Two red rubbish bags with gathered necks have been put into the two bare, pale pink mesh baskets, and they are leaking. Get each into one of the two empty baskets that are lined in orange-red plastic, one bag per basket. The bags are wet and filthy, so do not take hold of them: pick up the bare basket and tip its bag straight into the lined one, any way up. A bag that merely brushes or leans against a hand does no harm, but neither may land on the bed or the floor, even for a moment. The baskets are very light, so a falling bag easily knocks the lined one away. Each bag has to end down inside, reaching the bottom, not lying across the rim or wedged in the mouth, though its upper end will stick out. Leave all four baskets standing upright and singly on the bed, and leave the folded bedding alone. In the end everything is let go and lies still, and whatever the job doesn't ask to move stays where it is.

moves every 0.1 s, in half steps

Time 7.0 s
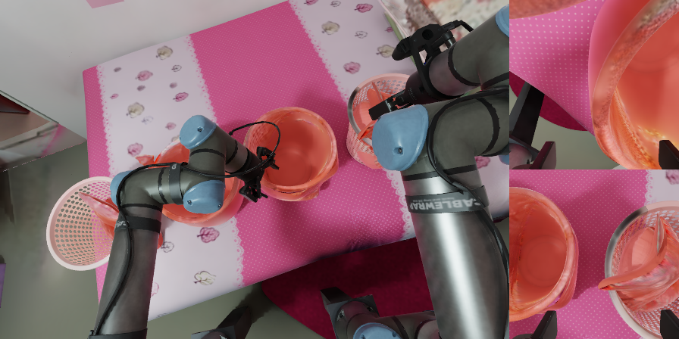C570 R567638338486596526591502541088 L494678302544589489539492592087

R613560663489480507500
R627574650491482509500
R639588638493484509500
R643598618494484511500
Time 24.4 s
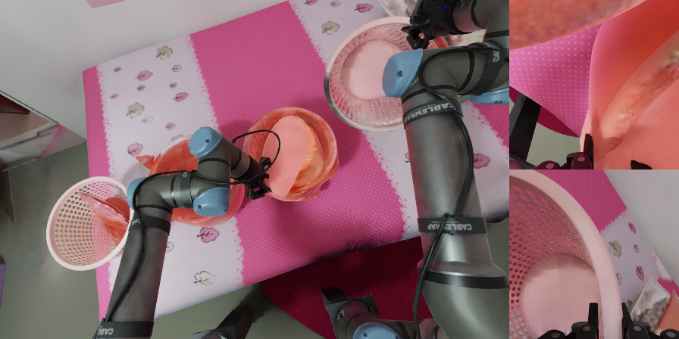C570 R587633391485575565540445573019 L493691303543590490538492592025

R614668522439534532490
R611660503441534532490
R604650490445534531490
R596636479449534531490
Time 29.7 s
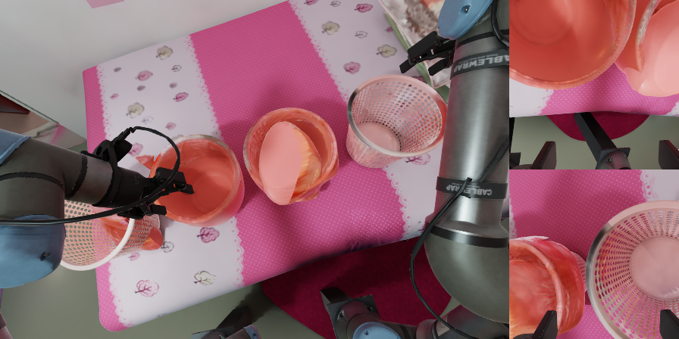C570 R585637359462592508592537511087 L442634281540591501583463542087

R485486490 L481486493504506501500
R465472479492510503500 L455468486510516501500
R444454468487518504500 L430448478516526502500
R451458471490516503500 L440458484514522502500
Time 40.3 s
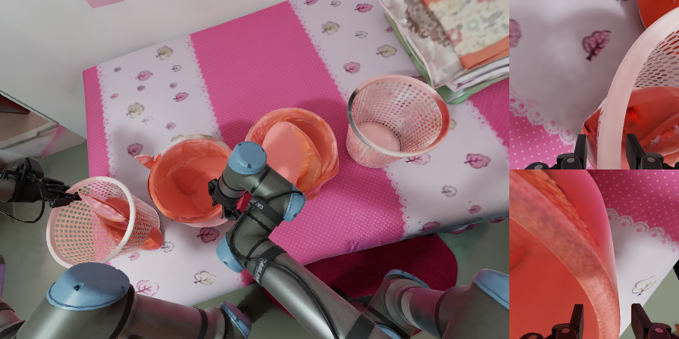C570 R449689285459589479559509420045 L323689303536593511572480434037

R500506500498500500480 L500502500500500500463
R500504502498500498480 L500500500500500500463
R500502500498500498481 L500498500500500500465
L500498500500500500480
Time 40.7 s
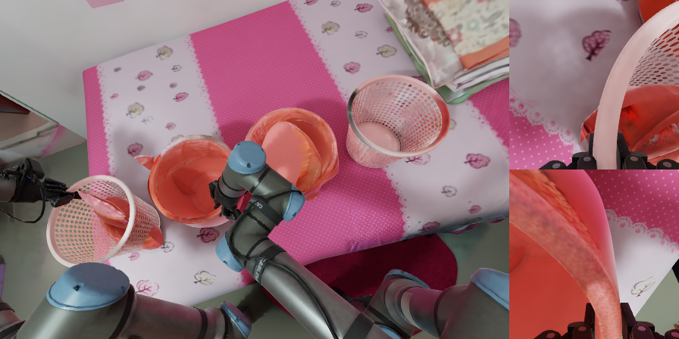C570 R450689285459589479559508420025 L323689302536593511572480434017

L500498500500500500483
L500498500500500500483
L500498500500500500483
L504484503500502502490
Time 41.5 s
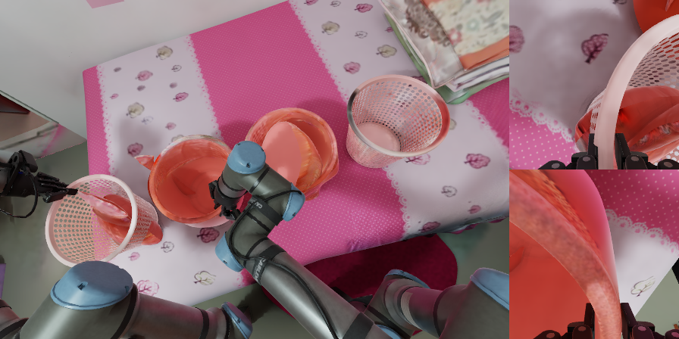C570 R450689285460589478559508420025 L325678305532594509571482432018

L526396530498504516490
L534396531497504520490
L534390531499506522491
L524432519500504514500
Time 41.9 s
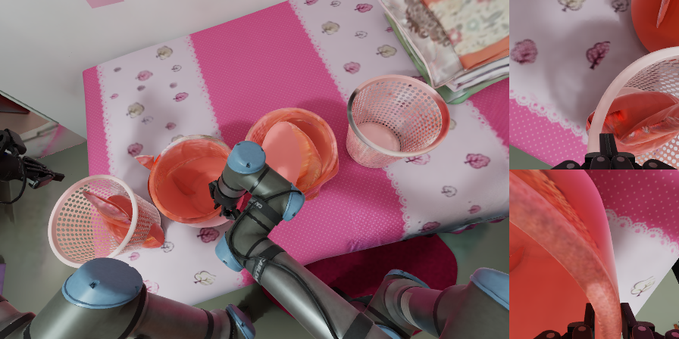C570 R450689285460589478559508420025 L329662309522597507571489431000

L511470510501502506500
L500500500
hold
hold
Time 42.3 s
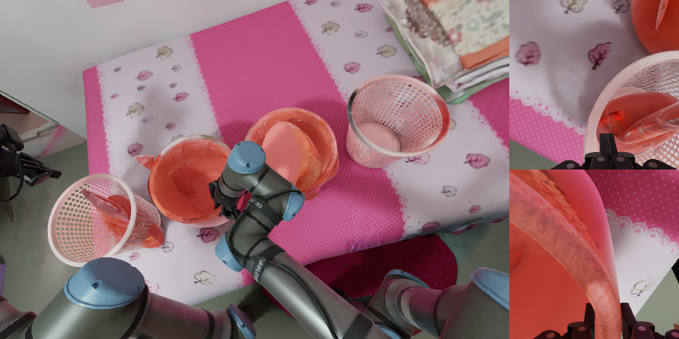C570 R450689285460589478559508420025 L331658310520598508571491430000

hold
hold
L496512497500500498540
L491522495501498494540
L487530494501498492540
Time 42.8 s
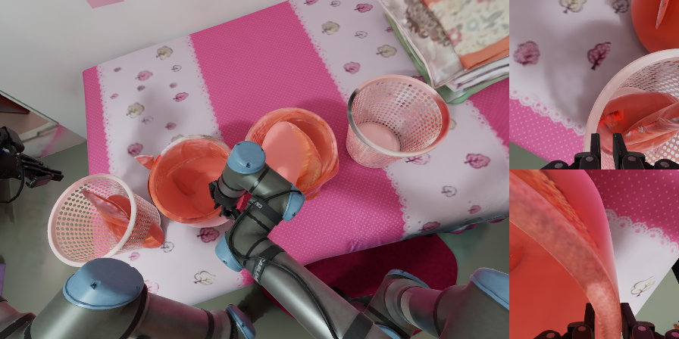C570 R450689285460589478559508420025 L330659310521597508571490431020

L487530494503498492540
L487536494501498492540
L487534494501498492540
L490520497501498496537
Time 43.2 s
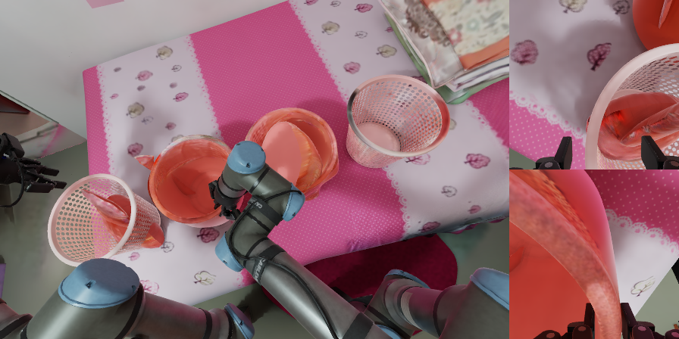C570 R450689285460589478559508420025 L327664309526596510572488431069

L491526495501500494524
L489528494503498494512
L487530494503498492500
L487534494501498492500
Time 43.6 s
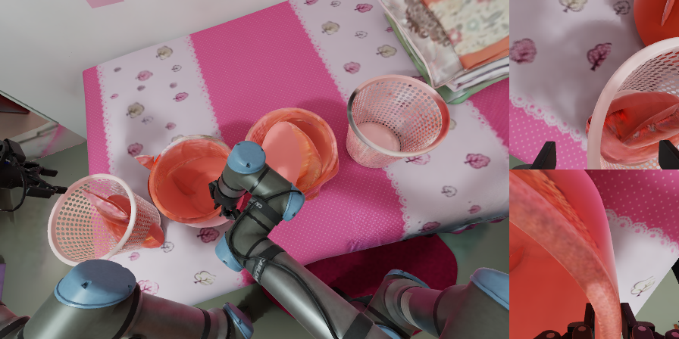C570 R450689285460589478559508420025 L326669308529595511572486432087

L487530494501498492500
L487536494501498492500
L491526495
L494528497501500496483
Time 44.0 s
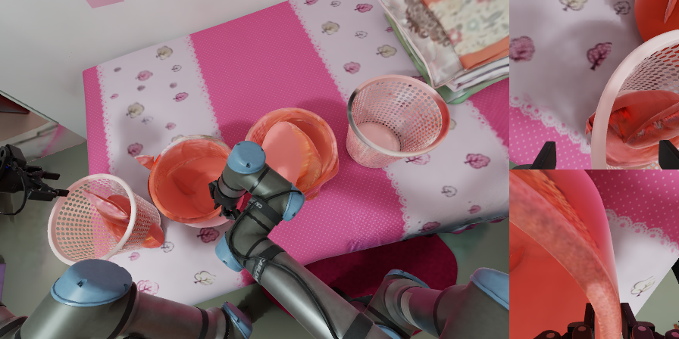C570 R450689285460589478559508420025 L323673306533594512572484432087

L497530495500500498483
L497534495501500496484
L497530495
L496522497
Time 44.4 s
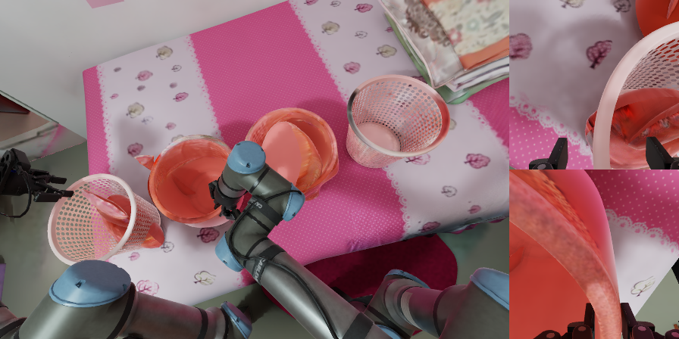C570 R450689285460589478559508420025 L323678306534593513572483432070

L498526498500498498500
L498522498
L498518498
L498514498
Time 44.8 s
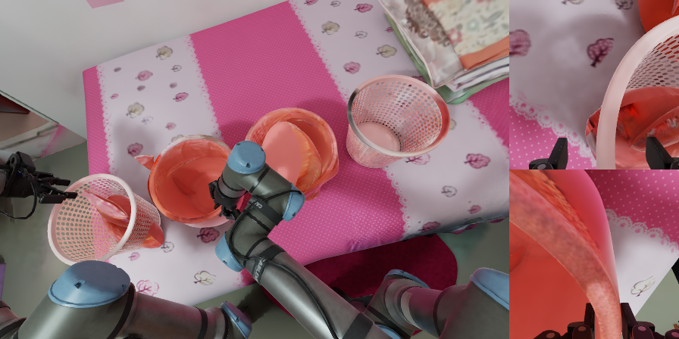C570 R450689285460589478559508420025 L323682305535593513572482433070

L498508498502500498500
L500508498502500498468
L500508498500500500468
L502512498500500500469
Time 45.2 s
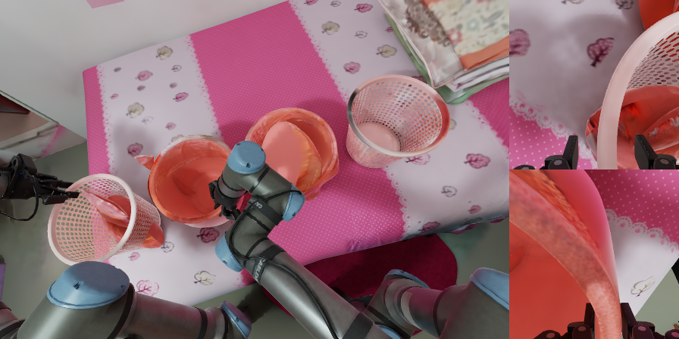C570 R450689285460589478559508420025 L322684305536592514572483433052

L502510498500500500485
L504508501
L502506498
L500506498
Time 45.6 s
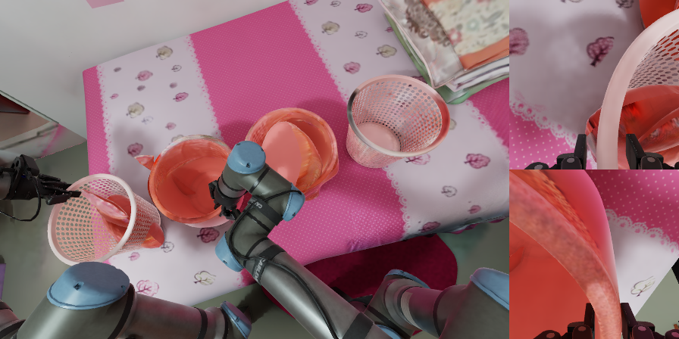C570 R450689285460589478559508420025 L323685305536592514572482433037

L500508498
L500506500
L502506500
L502504500
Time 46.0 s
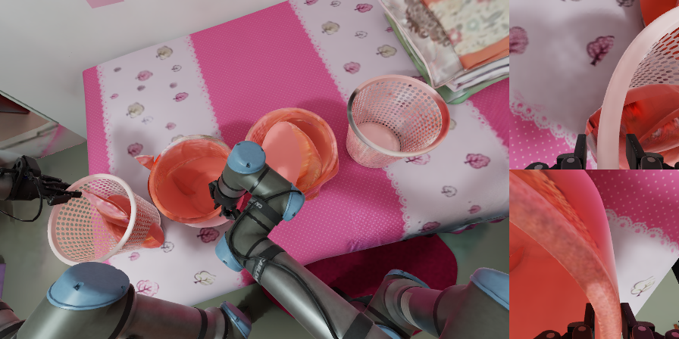C570 R450689285460589478559508420025 L323687305536592514572482433037

L502506500
L502506500
L502506498
L502504498
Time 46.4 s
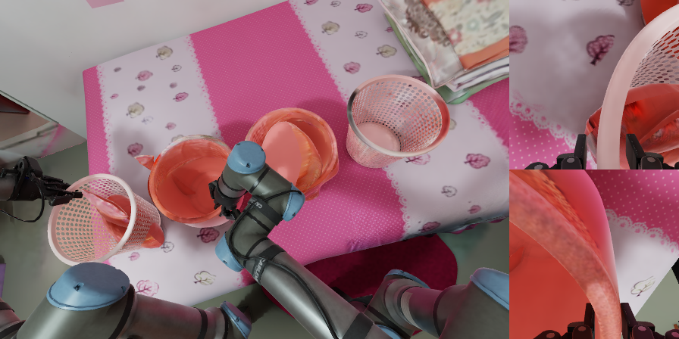C570 R450689285460589478559508420025 L323688304536592514572482433037

L502504500
L500504500
L500504500500500500463
L500502500500500500463
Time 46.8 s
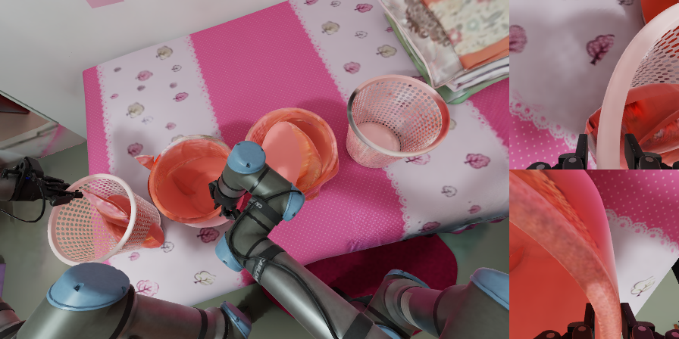C570 R450689285460589478559508420025 L323688304536592514572482433028

L500500500500500500464
L500500500500500500480
L500500500500500500483
L500500500500500500483
L504486503499502504483
L505472507
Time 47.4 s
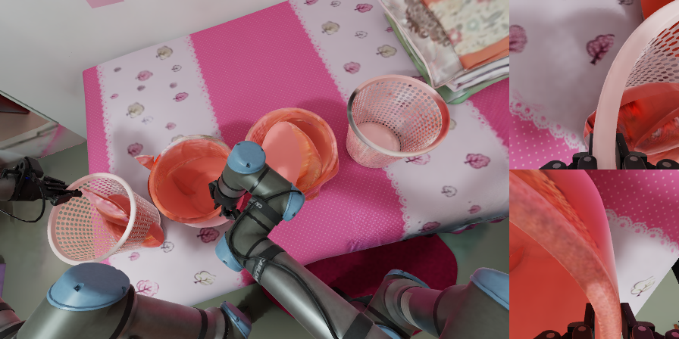C570 R450689285460589478559508420025 L323687305535593514572483432017

L512444514499504508490
L516428518499504510490
L525408524498504516490
L529394526498504518490
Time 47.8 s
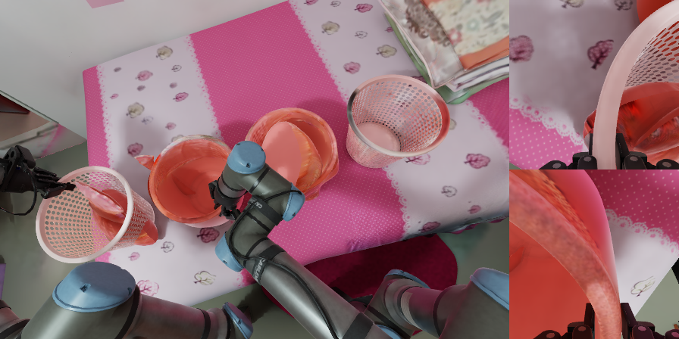C570 R450689285460589478559508420025 L326674308528595512571487431017

L537386527499506520490
L537388527501506522490
L526430518502504514490
L513468508501502508490
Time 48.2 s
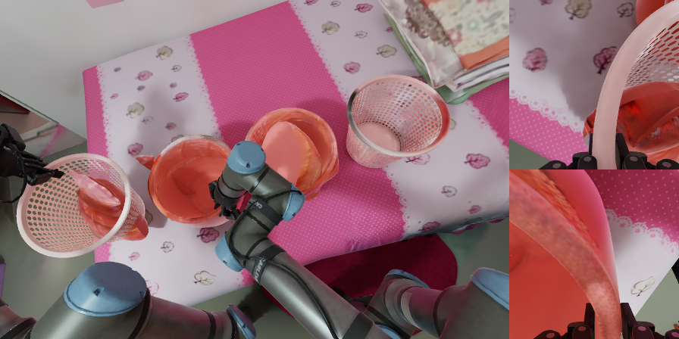C570 R450689285460589478559508420025 L331657312518598512570496429017

L502500500
hold
hold
hold
L507482505501502504490
